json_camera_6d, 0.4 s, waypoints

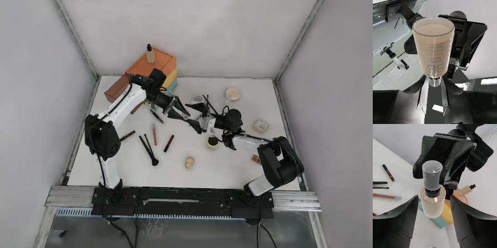R 1 -49 875, -98 -20 -7, 22 -92 -32, 56. L -2 -30 825, 86 48 18, 52 -82 -26, 21. Camera 989, 1 -52 -86
{"right": {"position": [0.001, -0.049, 0.875], "rotation": [0.003, 0.327, -0.945, 0.216, -0.923, -0.318], "gripper": 0.056}, "left": {"position": [-0.002, -0.030, 0.825], "rotation": [-0.022, -0.317, 0.948, 0.517, -0.815, -0.261], "gripper": 0.021}}

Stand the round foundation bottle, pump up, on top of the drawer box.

{"right": {"position": [-0.002, -0.050, 0.880], "rotation": [0.003, 0.319, -0.948, 0.217, -0.925, -0.311], "gripper": 0.000}, "left": {"position": [-0.002, -0.030, 0.825], "rotation": [-0.013, -0.323, 0.946, 0.517, -0.812, -0.270], "gripper": 0.000}}
